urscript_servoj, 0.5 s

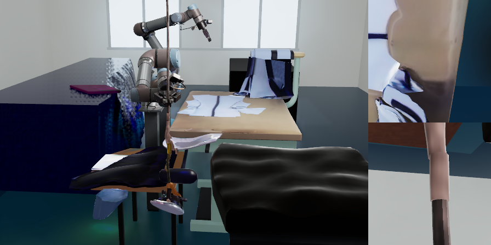R joints 6 -32 55 -186 -84 -1, 262 -1287 274, 20 -94 -28, 98 21 0, 12. L joints 71 -126 111 -103 -81 -16, 379 363 440, 49 0 -87, 0 100 0, 58. Camera 528 -3149 701, -10 96 -27, 99 10 0
servoj([0.0976, -0.5599, 0.9540, -3.2387, -1.4615, -0.0221]) # right
rq_move(220) # right
servoj([1.2434, -2.1985, 1.9373, -1.7941, -1.4116, -0.2792]) # left
rq_move(86) # left

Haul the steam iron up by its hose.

servoj([0.0997, -0.7260, 0.8122, -2.9393, -1.4635, -0.0213]) # right
rq_move(254) # right
servoj([1.1425, -2.2041, 1.9632, -1.8472, -1.4461, -0.2625]) # left
rq_move(84) # left
